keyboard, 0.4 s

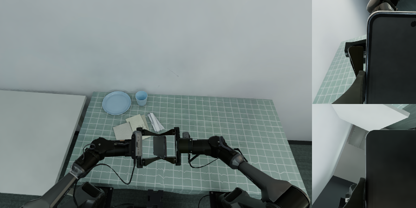R 34 681 253, -96 26 8, 3 38 -92, 78. L 24 650 239, 96 25 14, 3 39 -92, 78. Camera 964, 2 83 56, 100 -3 0

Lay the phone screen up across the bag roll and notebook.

R> z21 L> r2 x10
